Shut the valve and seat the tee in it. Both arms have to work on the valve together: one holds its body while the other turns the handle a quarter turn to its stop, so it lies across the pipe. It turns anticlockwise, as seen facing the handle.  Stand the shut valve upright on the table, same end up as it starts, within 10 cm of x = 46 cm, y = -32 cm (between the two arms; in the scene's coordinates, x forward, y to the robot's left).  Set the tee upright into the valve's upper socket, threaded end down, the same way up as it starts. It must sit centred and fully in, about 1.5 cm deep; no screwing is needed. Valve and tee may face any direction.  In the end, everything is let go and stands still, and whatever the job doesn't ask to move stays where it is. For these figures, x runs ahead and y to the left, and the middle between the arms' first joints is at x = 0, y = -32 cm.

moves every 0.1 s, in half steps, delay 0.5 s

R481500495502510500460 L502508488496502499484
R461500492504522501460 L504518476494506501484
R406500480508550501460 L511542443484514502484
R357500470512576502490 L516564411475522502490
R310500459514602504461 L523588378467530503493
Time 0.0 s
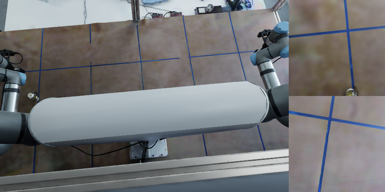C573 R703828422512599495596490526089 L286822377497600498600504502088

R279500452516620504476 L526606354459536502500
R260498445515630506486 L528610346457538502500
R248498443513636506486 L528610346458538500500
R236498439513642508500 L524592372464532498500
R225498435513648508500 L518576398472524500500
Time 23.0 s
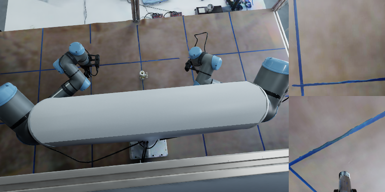C573 R604846387541589481541500591024 L407830390500600500504500400075

R243466525
R243466525
R243466525500500498490
R243470525
R243472525501500496490
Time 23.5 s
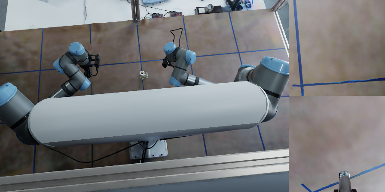C573 R566842391541589481541500591024 L407830390500600500504500400075

R268486523
R293498519
R351506511
R398512507
R439510501
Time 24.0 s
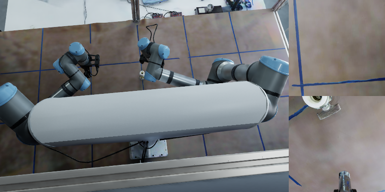C573 R528837396542589481541500591024 L407830390500600500504500400075

R468508499
R482504497
R490502497
R492502497
R494500497
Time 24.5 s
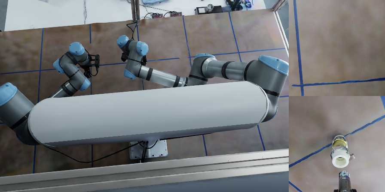C573 R501837399543588481541499591024 L407830390500600500504500400075

R496500497
R496500497
hold
hold
hold
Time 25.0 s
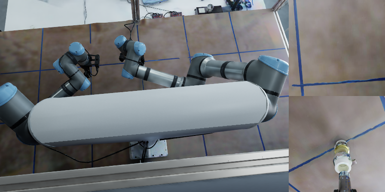C573 R498838399543588481541499591024 L407830390500600500504500400075

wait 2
R500500502
R500502502
R497502504
R497502504
R497504504
R497504504
R497506504
R498506502
R500506502
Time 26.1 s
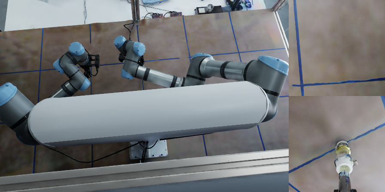C573 R497838399543588481541499591024 L407830390500600500504500400075

R500506500
R500508500
R500508500
R500510500
R500510500
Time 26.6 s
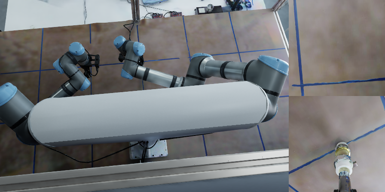C573 R497839399543588481541499591024 L407830390500600500504500400075

R502510500
R502510498
R502510498
R502510498
R502510498
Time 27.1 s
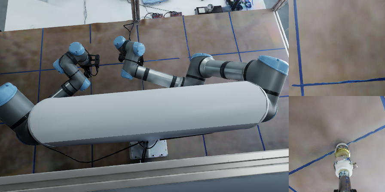C573 R497840399543588481541499591024 L407830390500600500504500400075

R504512499
R504512499
R504512501
R504512501
R504512501
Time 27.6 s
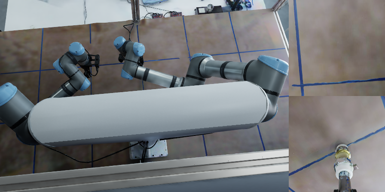C573 R497841399543588481541499591024 L407830390500600500504500400075

R504512499
R504512499
R504512499
R504512499
R504512499
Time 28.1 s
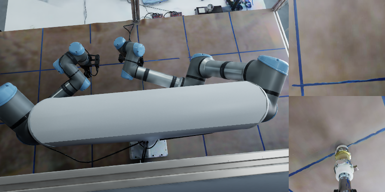C573 R497842399543588481541499591024 L407830390500600500504500400075

R504512499
R504512501
R504510501
R504508501
R500500500
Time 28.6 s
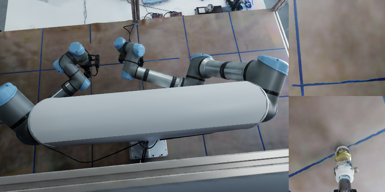C573 R497843399543588481541499591024 L407830390500600500504500400075

hold
R500498500
hold
R502498500500500500536
R502498500500500500536
R500496500500500500536
R500494500500500500536
R502478500500500500526
